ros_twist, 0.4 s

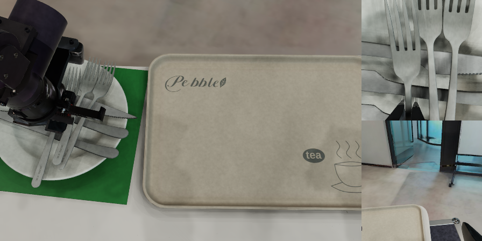R 247 -319 228, 99 -8 -8, -9 -100 -4, 88. L 387 164 56, 21 -5 -98, -23 -97 0, 7. Camera 73 -23 678, 45 0 -89, 1 -100 0

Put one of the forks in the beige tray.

right_twist: {linear: {x: 0.000, y: 0.000, z: 0.000}, angular: {x: 0.00, y: 0.00, z: 0.00}}
right_gripper: {position: 0.088}
left_twist: {linear: {x: -0.003, y: 0.001, z: 0.062}, angular: {x: 0.00, y: 0.00, z: 0.00}}
left_gripper: {position: 0.000}
